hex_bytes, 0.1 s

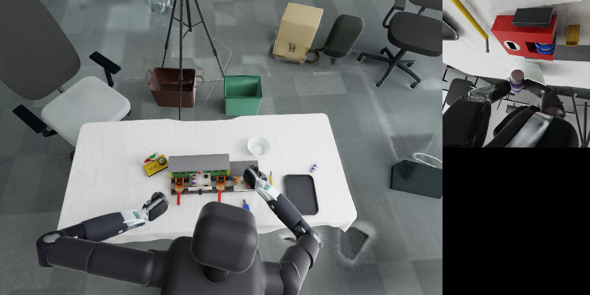R 183 1100 434, 34 61 72, -94 21 27, 17, tips 17 21 127, 21 69 146, 6 39 86, -11 34 83, -29 33 81. L -251 1047 303, -11 57 81, 99 0 14, 0, tips -34 23 127, -30 57 142, -11 34 85, 6 36 82, 22 39 80. Camera 1197, 1 89 46, 100 -2 0

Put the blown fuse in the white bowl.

7707F989B82F83B833FFF800800800800800800800800800800800800800800800800800800800800800FFF800800800800800800800800800800800800800800800
